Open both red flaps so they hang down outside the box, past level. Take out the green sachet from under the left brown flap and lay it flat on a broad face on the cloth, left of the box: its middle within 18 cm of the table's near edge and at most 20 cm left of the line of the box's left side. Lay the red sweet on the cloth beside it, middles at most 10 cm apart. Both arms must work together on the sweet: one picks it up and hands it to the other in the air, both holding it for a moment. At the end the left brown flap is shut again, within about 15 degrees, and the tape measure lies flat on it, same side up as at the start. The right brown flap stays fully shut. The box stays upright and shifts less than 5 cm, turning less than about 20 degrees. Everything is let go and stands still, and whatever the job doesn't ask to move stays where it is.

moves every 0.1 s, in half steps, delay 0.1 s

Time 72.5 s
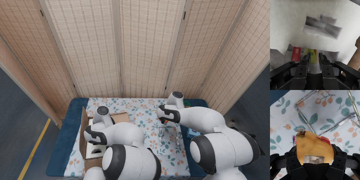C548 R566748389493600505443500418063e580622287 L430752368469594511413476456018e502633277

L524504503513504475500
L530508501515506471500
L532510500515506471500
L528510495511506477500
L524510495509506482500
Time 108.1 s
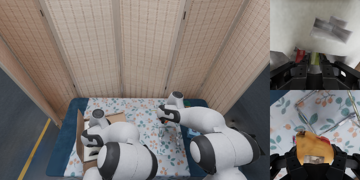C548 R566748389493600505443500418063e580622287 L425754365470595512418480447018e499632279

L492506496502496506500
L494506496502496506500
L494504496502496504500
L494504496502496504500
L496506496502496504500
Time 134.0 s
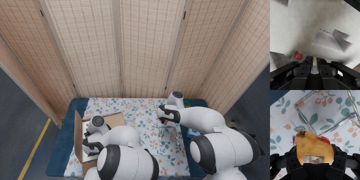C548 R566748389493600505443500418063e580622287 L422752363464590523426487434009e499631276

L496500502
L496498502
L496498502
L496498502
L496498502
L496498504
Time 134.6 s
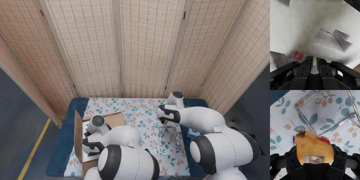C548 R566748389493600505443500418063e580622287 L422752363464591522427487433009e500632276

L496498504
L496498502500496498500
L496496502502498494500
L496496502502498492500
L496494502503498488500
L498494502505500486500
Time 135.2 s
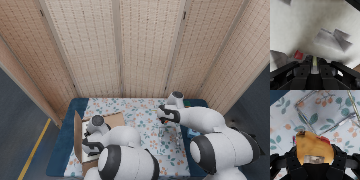C548 R566748389493600505443500418063e580622287 L421752363464591522428488432009e499631276

L500494502505502484500
L502494502505504484500
L502494502505504484500e458474492
L502494502505506486500e462478492
L502496500503506486500
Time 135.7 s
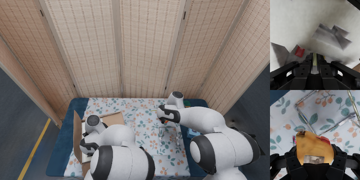C548 R566748389493600505443500418063e580622287 L421751362471593524429495430009e495628275

L502494502503506486500
L502494502503506486500
L504496502503506488500
L504498504502506492500
L504498504502506494500
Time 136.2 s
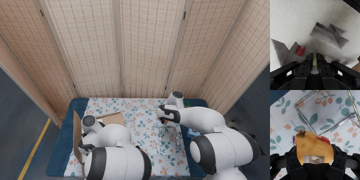C548 R566748389493600505443500418063e580622287 L420750362476594525428500430009e491626274

L504500504502506496500
L504500504502506496500
L504500504
L504500504
L504500504
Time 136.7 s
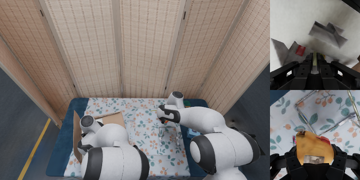C548 R566748389493600505443500418063e580622287 L420750362478594525427502431009e489625274

L504500504
L504498504
L504498504
L504498504
L504498504
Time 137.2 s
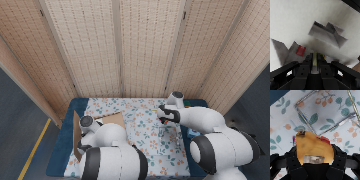C548 R566748389493600505443500418063e580622287 L421750362479594526427502432009e488625274

L504500502
L504500502
L504502502
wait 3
L506500500492502506500
L510498498483506513500
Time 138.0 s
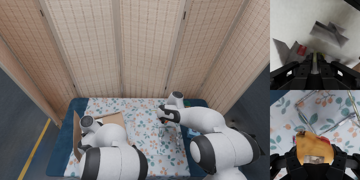C548 R566748389493600505443500418063e580622287 L421750362479594526426503432009e489625274

L508500494473508517509
L498500490465506520509
L488498489471502517506
L481496489479498513500
L481496489488496509500
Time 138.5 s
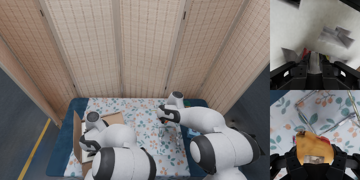C548 R566748389493600505443500418063e580622287 L424751363475595518422491438018e497629275

L483498489490494508500
L486500489490494506500
L488500489490494504500
L490498494494496504500
L494498498
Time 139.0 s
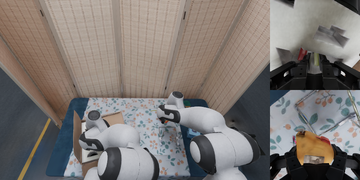C548 R566748389493600505443500418063e580622287 L423750361472595514423486437018e500631275

hold
hold
hold
hold
hold
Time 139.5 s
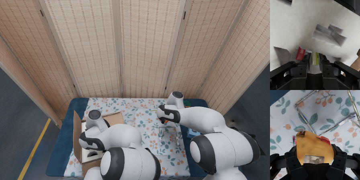C548 R566748389493600505443500418063e580622287 L422750361470595512424484437018e502633276

hold
L500504502500498498500
L500510504502496500500
L498512506502494500500
L498514506504494500500
L496512508504496500500
L496510508506496500500
L494508510506498502500
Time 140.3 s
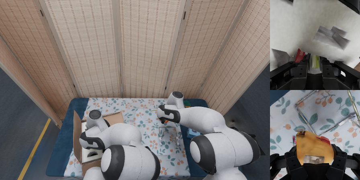C548 R566748389493600505443500418063e580622287 L422752361470595510426484435018e502633278

L495508512508498502500
L498506510506498500500
L500502510506498500500
L500500510506500500500
L500498508506500500500
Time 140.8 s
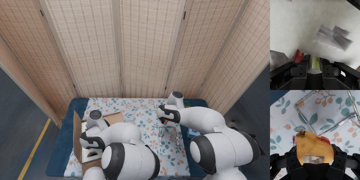C548 R566748389493600505443500418063e580622287 L421754361469595510427483434018e501634279

L500500508506500500500
L500500506506500498500
L502502504
hold
hold
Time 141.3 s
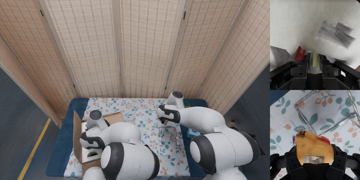C548 R566748389493600505443500418063e580622287 L421753363469594512427485433018e501633280

L500502496
L498502496
L498500494
L498500496
hold
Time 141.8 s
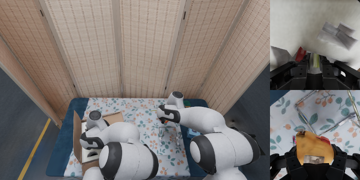C548 R566748389493600505443500418063e580622287 L421754363470594513428486432018e500633280

hold
hold
hold
L498500498
L496502498500500504500
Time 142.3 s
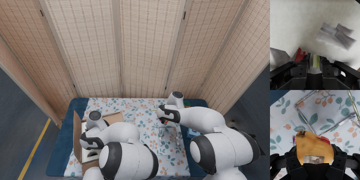C548 R566748389493600505443500418063e580622287 L421754362470594513427486433018e500633280

L494502498
L492504498500500506500
L494502498500500506500
L494502498
L494502500
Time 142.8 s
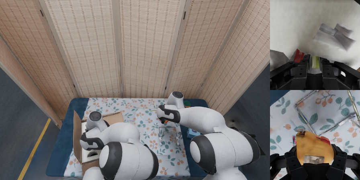C548 R566748389493600505443500418063e580622287 L421754362468594513427485434018e500633280

L494500500
L496500500
L496500500
L496500500
L496500500
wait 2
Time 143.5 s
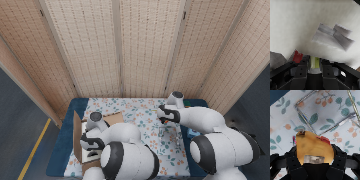C548 R566748389493600505443500418063e580622287 L420754362467593513427483434018e501633280

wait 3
L500500504
L500500504500500502500
L500502504
L500502506502500504500
L500500504
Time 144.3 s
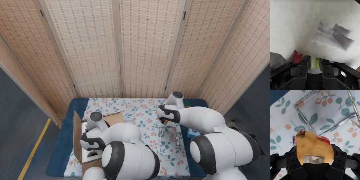C548 R566748389493600505443500418063e580622287 L420754362466593513427483434018e501634280

L500500504
hold
hold
hold
hold
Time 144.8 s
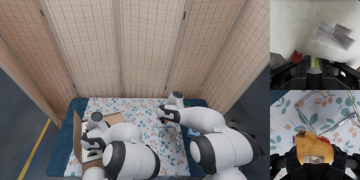C548 R566748389493600505443500418063e580622287 L420754362465593513427482434018e502634281

hold
hold
hold
L502500500500500498494
L502502500500500498494
hold
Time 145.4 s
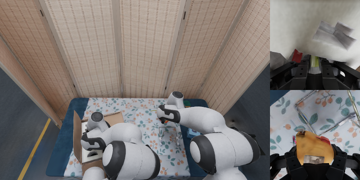C548 R566748389493600505443500418063e580622287 L420754363465593514427482434014e502635281

hold
hold
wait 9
L500498498500502500488
L502496498500502500488
L502494496500502500489
